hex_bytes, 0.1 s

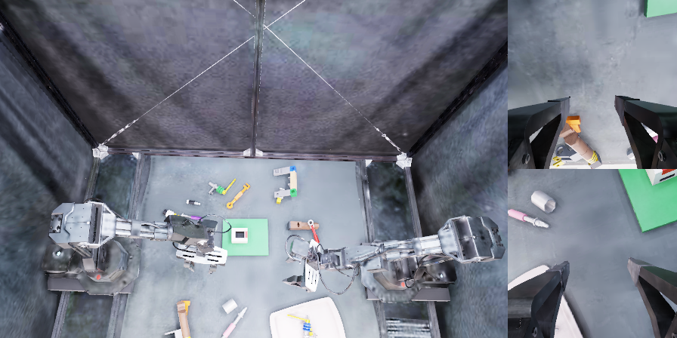R 134 1139 188, -70 72 -4, 22 26 94, 59. L -136 1189 198, -7 97 -24, 99 3 -15, 44. Camera 1256, 2 90 42, 100 -3 0

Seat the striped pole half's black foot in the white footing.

80080080080080080000073477A86F8266BC6E1432
